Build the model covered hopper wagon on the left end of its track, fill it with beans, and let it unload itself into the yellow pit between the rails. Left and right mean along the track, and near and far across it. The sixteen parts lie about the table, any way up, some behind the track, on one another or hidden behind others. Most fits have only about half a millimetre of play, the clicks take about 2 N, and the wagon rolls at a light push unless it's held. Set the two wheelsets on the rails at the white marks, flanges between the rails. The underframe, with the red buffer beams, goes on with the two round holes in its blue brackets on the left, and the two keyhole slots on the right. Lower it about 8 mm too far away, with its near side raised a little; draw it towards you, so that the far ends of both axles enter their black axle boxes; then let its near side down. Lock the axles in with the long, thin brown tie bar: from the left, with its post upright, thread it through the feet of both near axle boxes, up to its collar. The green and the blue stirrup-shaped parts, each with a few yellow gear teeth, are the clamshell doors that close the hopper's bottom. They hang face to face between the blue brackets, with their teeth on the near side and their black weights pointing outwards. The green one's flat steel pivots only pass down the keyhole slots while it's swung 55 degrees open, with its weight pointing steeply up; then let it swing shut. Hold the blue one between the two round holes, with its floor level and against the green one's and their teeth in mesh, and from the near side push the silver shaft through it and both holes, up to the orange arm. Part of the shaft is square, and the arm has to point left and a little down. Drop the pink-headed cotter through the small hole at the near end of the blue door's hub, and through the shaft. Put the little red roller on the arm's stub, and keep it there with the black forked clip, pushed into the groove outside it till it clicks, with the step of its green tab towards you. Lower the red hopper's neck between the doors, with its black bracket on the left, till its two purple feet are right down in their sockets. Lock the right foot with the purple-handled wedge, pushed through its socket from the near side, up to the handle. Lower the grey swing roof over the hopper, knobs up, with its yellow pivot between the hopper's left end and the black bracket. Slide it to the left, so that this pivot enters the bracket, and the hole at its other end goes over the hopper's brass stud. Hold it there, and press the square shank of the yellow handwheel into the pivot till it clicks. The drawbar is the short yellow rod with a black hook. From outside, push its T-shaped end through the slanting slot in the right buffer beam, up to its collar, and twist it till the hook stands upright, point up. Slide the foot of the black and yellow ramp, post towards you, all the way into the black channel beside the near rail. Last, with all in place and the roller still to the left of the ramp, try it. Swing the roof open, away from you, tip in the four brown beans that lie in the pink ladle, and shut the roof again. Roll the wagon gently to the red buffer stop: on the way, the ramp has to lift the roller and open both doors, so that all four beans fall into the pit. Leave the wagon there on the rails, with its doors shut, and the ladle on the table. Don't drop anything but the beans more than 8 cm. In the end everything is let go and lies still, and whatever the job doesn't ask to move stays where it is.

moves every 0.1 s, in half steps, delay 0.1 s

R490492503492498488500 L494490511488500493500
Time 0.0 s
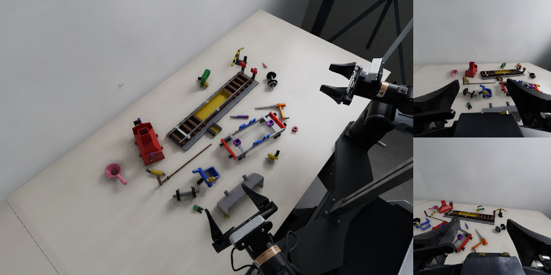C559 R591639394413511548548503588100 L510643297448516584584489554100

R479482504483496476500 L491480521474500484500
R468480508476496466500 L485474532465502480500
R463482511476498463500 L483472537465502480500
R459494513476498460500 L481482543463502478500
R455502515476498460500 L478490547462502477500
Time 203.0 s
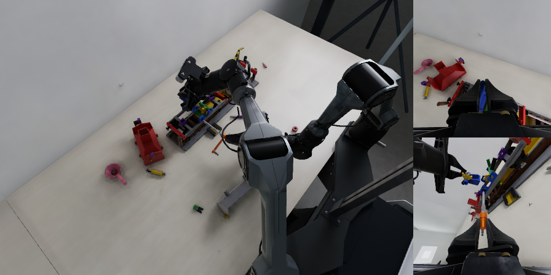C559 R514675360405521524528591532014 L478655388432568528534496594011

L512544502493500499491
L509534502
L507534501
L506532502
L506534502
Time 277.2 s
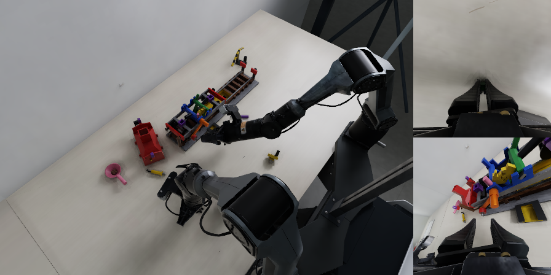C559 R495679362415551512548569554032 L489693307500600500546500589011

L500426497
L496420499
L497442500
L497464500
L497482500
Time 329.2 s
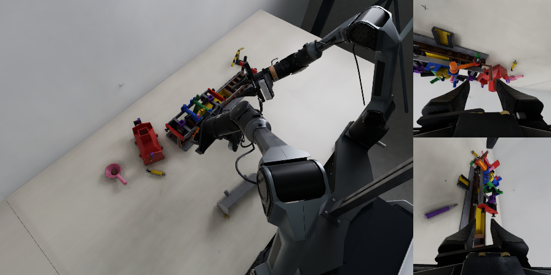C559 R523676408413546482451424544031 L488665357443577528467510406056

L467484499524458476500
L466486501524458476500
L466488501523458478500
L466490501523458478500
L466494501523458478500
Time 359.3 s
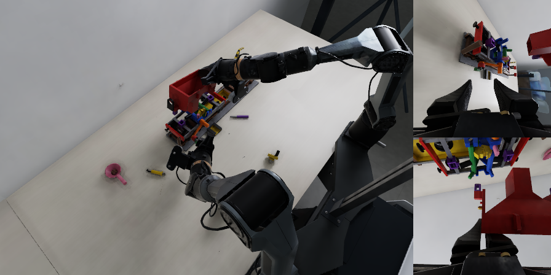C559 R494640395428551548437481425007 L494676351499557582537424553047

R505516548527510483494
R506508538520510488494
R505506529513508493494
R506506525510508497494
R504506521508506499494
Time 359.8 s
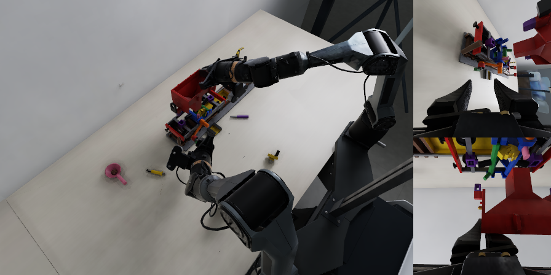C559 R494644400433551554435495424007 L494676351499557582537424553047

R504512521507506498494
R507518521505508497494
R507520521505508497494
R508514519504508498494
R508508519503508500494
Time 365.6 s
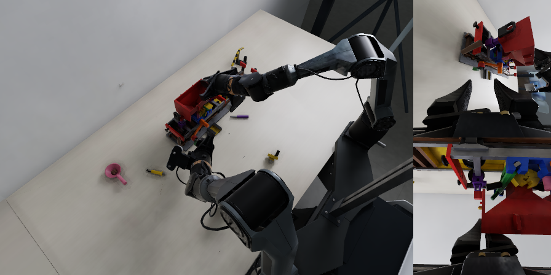C559 R495658403436550558433499426007 L494676351499557582537424553047

hold
R500500497
R499502494501502498494
R499506494
R500512497
R500520500
R502524501
R502528501
R502532501
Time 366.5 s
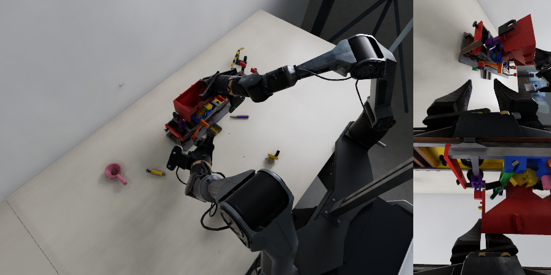C559 R494658402435550558433498426007 L494676351499557582537424553047

R503530500
R504530501
R506530502
R507530503
R506530505
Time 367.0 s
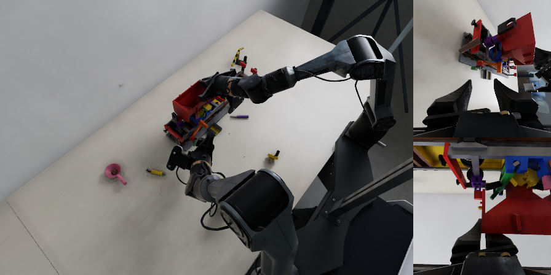C559 R494658402435549558433498426007 L494676351499557582537424553047

R507528503
R507528503
R506526502
R500500500500500500494
hold
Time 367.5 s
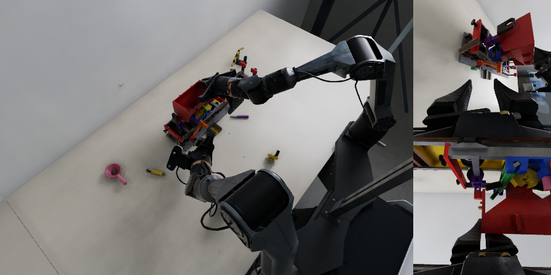C559 R494659402435549558433499426007 L494676351499557582537424553047

R500496500
R498484499
R498480499
R498480499
R497486498
R495492496
R497492498
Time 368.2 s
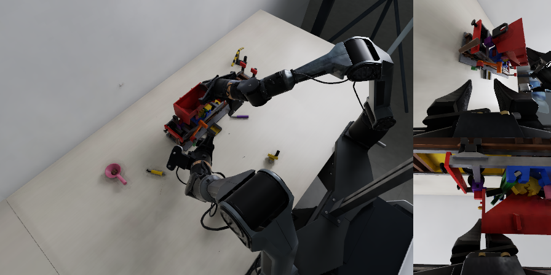C559 R494661402436550558432499426007 L494676351499557582537424553047

R495490496
R495490496
R495490496
R495490496
R495490496
R497490498
R496492499
R497492500
R498492499
R497492498
R498494499
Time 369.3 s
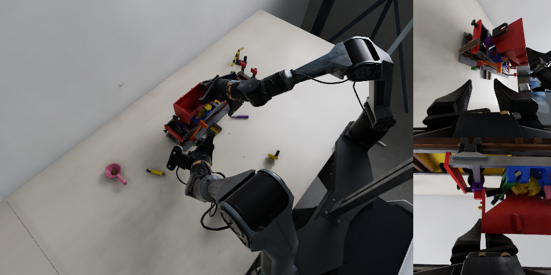C559 R494661402435549558433499426007 L494676351499557582537424553047

R497494500
R498494499
R498494499
R498496499
R500496500
R500496500
R500496500
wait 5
R500504500
R498510499
R498514499
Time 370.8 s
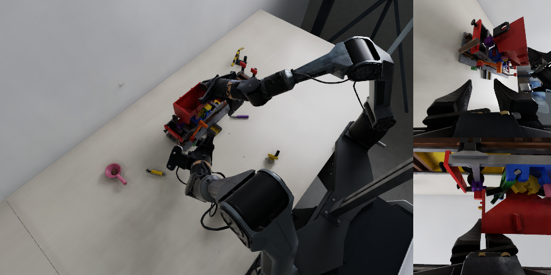C559 R494661401435549558433498426007 L494676351499557582537424553047

R500518500
R502518501
R502520501
R503520502
R503520502
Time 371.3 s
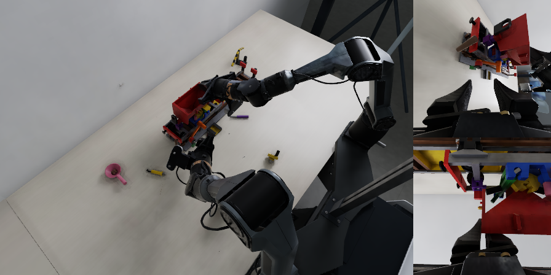C559 R493660401434548558433497426007 L494676351499557582537424553047

R503520502
R503520502
R503518502
R503514502
R503508502
R503506502
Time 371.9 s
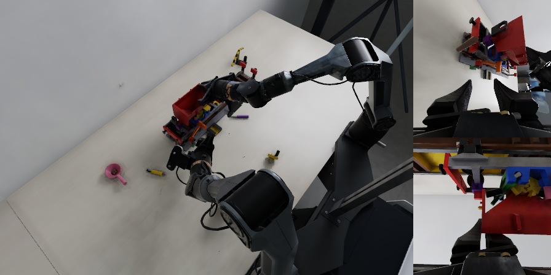C559 R493662401434548558433498426007 L494676351499557582537424553047

R503506502
R503506502
R503506502
R503506502
R503506502
R503506502
R502504501
R502504501
R502504501
R502504501
R502504501
hold
R502504501
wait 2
R502502501500498500514
R502502501500498500514
R502502501500500500511
R497496498
R497498495
R497498495
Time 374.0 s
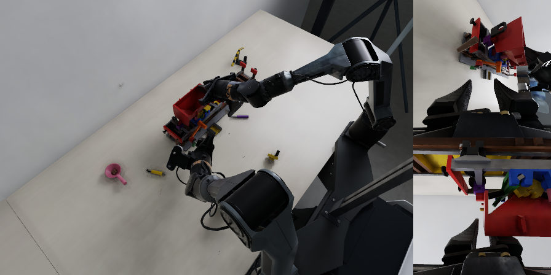C559 R494662402435549558433498426020 L494676351499557582537424553047

R497498495
R503494490
R510490485
R519484479
R526480474
R523478475
R520476478
R518476484
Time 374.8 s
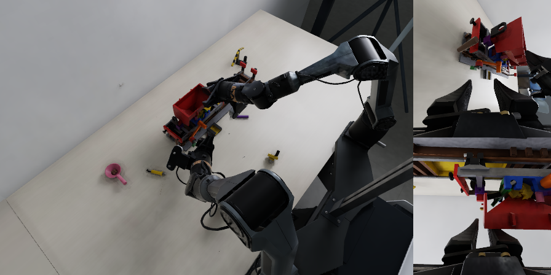C559 R497661399435549558434499425020 L494676351499557582537424553047

R517476485
R516476487
R516476487
R514474488
R512476492
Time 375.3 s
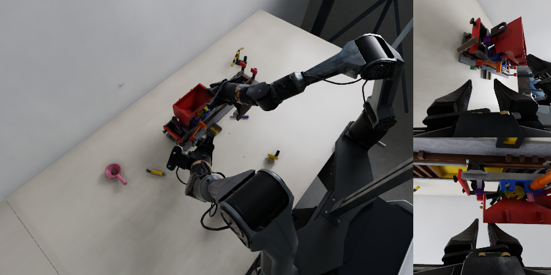C559 R500660396435549557434500425020 L494676351499557582537424553047

R508478496
R504480498
R503480500
R503480500
R503480500
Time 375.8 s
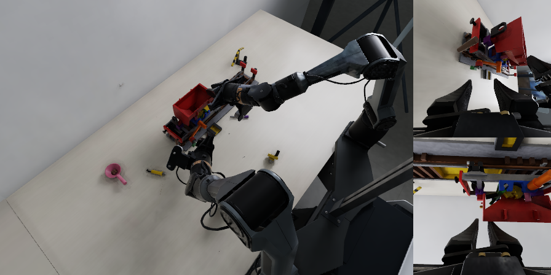C559 R501659395435550557434499425020 L494676351499557582537424553047

R503484500
R501488498
R500494500
hold
hold
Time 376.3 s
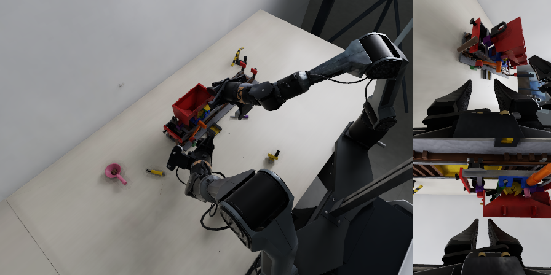C559 R501657395435548558433499426020 L494676351499557582537424553047

hold
hold
hold
hold
R510496500488510503536
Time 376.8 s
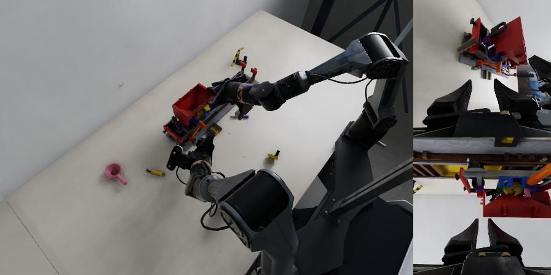C559 R501657395435548558433499426020 L494676351499557582537424553047

R518494499477520507536
R524496499470528509522
R524496499467530512500
R523498500466532514500
R524500502465532515500
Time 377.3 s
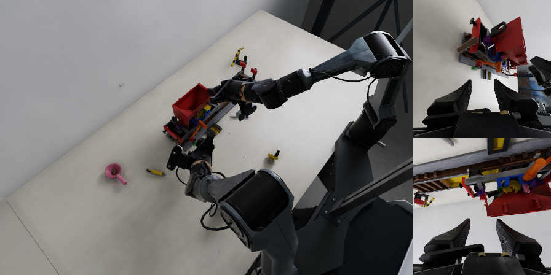C559 R506657395442555559423485438056 L494676351499557582537424553047

R523500503465532515500
R523502503465532515500
R523504500466532514500
R523506503466534514500
R525506504465534515500
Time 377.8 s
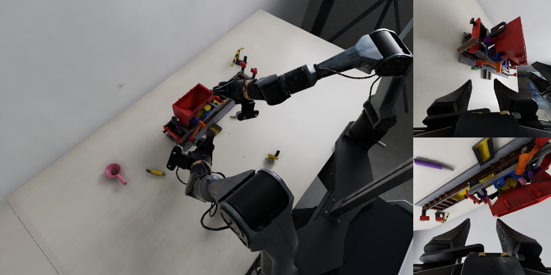C559 R511659394450565557413465465056 L494676351499557582537424553047

R523506506465534515500
R523508506465534515500
R525512504464534513500
R525514504464534513500
R525516504463534514500
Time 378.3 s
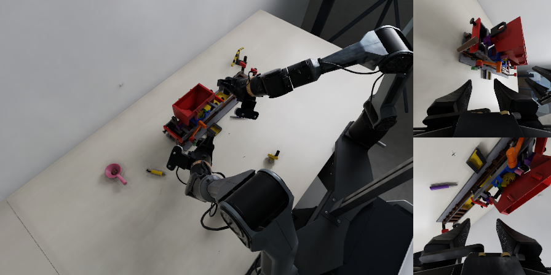C559 R516660393457574552412452495056 L494676351499557582537424553047

R526516503463534514500
R526518503463534514500
R526520503464534513500
R524520502464532513500
R521522499465532515500
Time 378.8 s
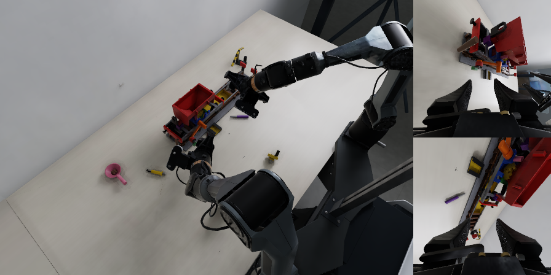C559 R522662394463582544419449528056 L494676351499557582537424553047

R520520498463532517500
R517520498463532517500
R517520498463532517500
R516522500465532518500
R516522500465532518500
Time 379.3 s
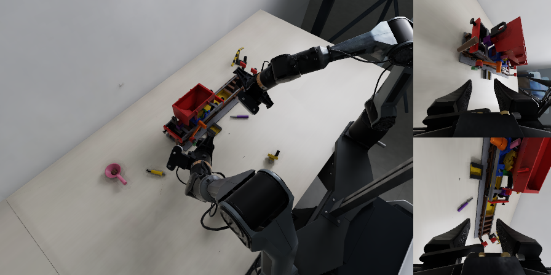C559 R528666394465588532433453557056 L494676351499557582537424553047

R516522500465532518500
R516522500465532518500
R516522500465534518500
R514522501465534518500
R514522501465534518500
